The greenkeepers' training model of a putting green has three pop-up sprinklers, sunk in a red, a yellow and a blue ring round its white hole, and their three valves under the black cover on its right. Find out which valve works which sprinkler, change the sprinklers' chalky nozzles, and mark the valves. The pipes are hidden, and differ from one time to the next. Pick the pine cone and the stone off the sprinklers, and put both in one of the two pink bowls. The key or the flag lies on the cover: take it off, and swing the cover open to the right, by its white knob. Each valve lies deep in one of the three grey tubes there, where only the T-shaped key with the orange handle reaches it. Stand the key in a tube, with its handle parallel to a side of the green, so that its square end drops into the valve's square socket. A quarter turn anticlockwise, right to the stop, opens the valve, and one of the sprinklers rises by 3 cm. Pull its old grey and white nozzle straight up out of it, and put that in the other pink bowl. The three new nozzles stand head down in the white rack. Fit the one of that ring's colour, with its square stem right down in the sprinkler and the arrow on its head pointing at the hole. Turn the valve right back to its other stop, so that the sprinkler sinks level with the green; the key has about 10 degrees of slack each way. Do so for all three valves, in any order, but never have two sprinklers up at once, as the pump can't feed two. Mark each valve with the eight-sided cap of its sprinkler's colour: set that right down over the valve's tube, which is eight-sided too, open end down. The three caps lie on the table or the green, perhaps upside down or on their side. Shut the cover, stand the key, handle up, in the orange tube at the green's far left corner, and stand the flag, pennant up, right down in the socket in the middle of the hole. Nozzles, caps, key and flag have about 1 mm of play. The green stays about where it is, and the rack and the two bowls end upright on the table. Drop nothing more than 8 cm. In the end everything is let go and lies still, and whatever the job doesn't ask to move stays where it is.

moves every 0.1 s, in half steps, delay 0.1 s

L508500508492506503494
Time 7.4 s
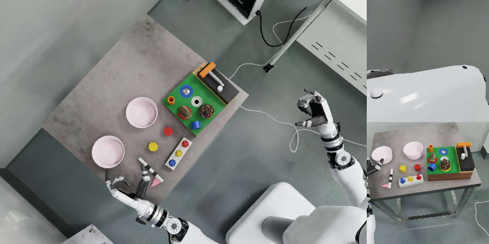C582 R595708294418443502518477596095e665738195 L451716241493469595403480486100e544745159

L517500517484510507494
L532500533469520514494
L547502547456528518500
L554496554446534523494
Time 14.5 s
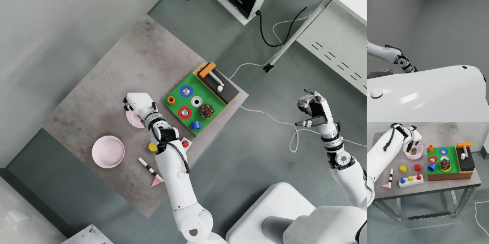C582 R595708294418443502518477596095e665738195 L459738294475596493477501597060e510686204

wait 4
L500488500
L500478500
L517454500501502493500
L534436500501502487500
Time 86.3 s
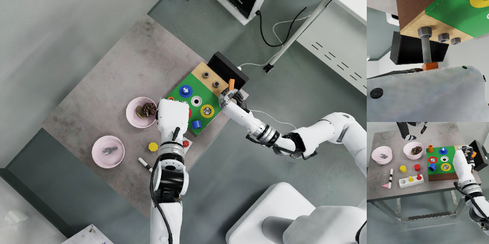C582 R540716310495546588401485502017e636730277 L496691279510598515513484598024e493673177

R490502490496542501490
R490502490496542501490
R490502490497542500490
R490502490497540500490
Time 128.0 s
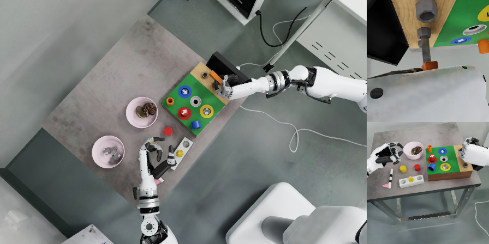C582 R529716319429549551438490422016e654700296 L487703262566473570430511570023e513727150

R504504496500534500490
R504502496501540499490
R503502494501542499490
R501504493500542500490
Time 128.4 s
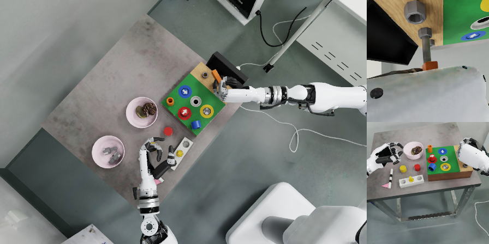C582 R530716319446549569419491443016e654704294 L487703262566473570430511570023e513727150

R499504493499542501490
R496502490499542501490
R493502490500540500490
R492502489500540500490
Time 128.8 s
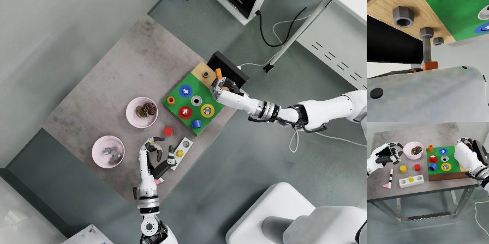C582 R531716319471548583404491472016e645711292 L487703262566473570430511570023e513727150

R492502489497540500490e410550463
R489502489497540500490e404546457
R489504489497542503490
R489504489497542503490
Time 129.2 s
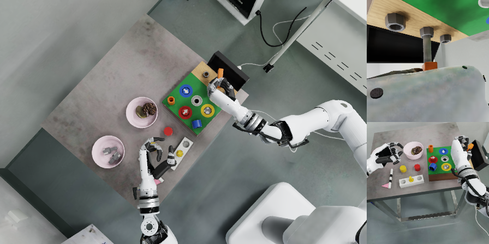C582 R531715319499548588400491503016e628719285 L487703262566473570430511570023e513727150

R489504489497542500490
R489502489497542500490
R487502490497542500490
R487502490497542500490
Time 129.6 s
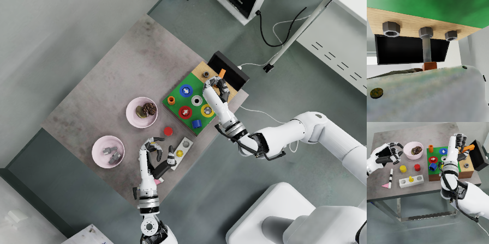C582 R531716319527548584407490535016e609721276 L487703262566473570430511570023e513727150

R487502490499538501490e417490436
R487502490499536501490e424484438
R487504487497528500490
R489502489497522500490
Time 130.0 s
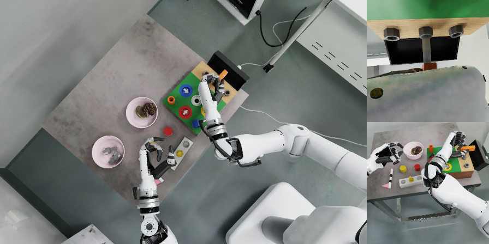C582 R531716319550548572421490561016e593718265 L487703262566473570430511570024e513727150

R490502490497516500490
R490502493496510501490
R492502494
R493502493
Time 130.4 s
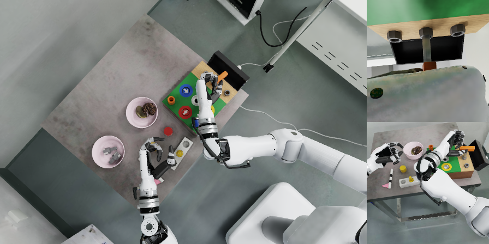C582 R530716319558548566429491569016e587714261 L487703262566473570430511570024e513727150

R494504494
R496504496
R496502496
R496504496
R494504497
R496502496
R497502497499496501490
R496502499500492500490
R499500501499488499490
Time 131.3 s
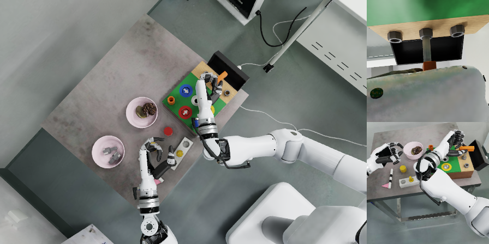C582 R530716318557549566428491569016e587714261 L487703262566473570430511570024e513727150

R501498504499484499490
R503484506500486500490
R503474506500492500490
R503458503
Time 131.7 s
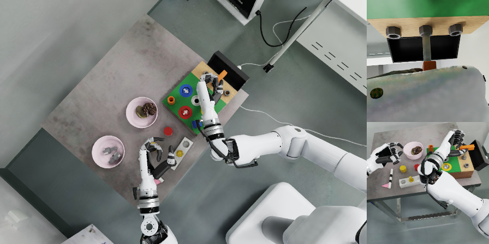C582 R530714319551549571422492562016e591717264 L487703262566473570430511570024e513727150

R501448501e492490500
R496456504e489490497
R489474500
R473484518497500500490
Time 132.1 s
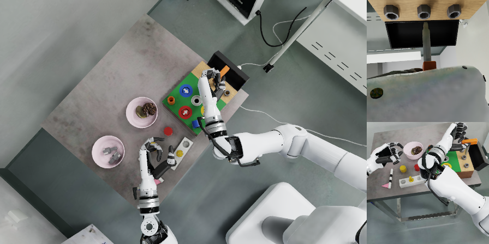C582 R530706319551549571421492561016e590715265 L487703262566473570430511570024e513727150

R459490535
R455492537499502501490
R456498535
R472502520
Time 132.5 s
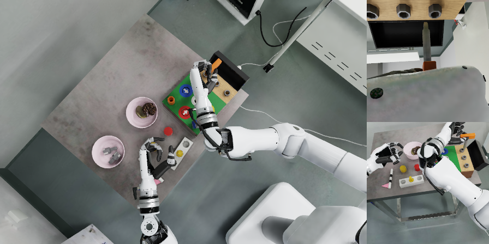C582 R523706326551550570422493562016e585708264 L487703262566473570430511570024e513727150

R489502506
R494502500
Re497490503
R497498500e499490504
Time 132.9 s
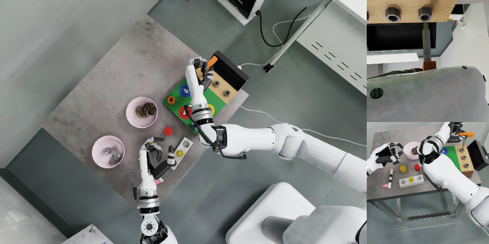C582 R521707328551550570422493562016e583706263 L487703262566473570430511570024e513727150

R503494506
R501496504
hold
hold
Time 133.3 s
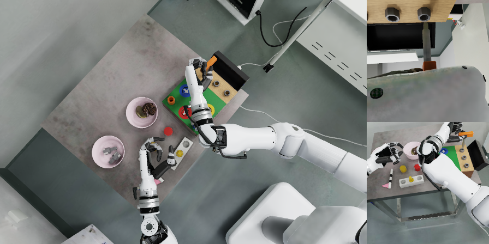C582 R521707328551550570422493562016e583705264 L487703262566473570430511570024e513727150

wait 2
R500502500496502499490
R500506500492502497490
R499506499
R499508499
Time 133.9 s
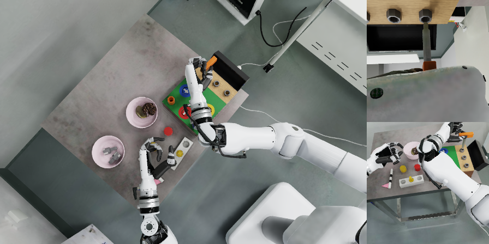C582 R521708328552552568423496563016e582704264 L487703262566473570430511570024e513727150

R500512500
R499514499
R499514499
R499514499e504498507
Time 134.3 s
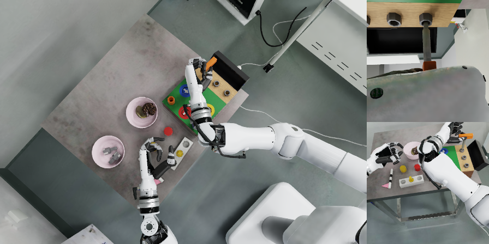C582 R521710328553552567423496563016e582704263 L487703262566473570430511570024e513727150

R500514500e504496510
R506508506
R503508503
R501512501
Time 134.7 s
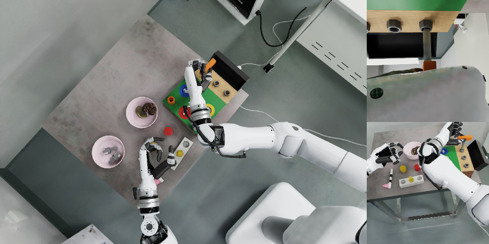C582 R520712328552552568423496563016e582704264 L487703262566473570430511570024e513727150

R500514500
R500516500
R500520500
R500518500
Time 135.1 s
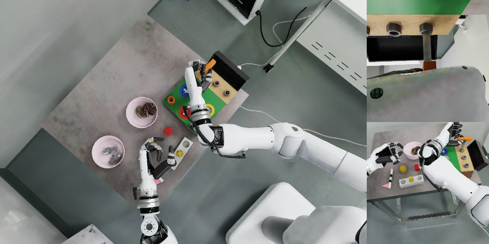C582 R520714328552552568423495563016e582705264 L487703262566473570430511570024e513727150

R500514500
R501506499
hold
Re501496507
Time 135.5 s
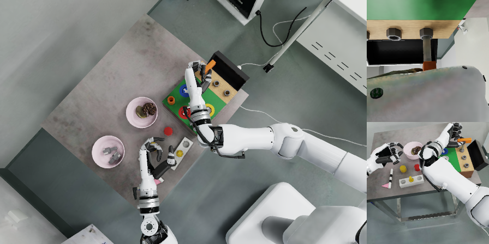C582 R520716328552552568423496563016e583705264 L487703262566473570430511570024e513727150

Re501494507
hold
hold
hold
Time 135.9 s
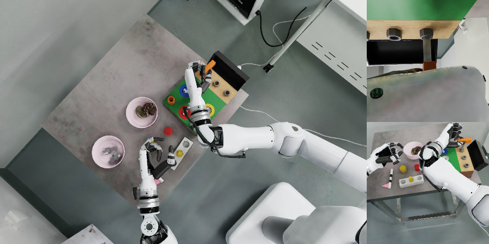C582 R520716328552552568423496563016e583705265 L487703262566473570430511570024e513727150

R500502500500494500490
R501500501500490500490
R503502503500480500490
R501502501500472500490
R506502503500464500490
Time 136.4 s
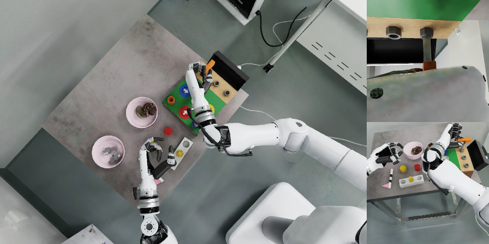C582 R520715328545552573416496555016e589708269 L487703262566473570430511570024e513727150

R506502503500458500490
R508504506503456500490
R510504507503458500490
R511504509501458499490
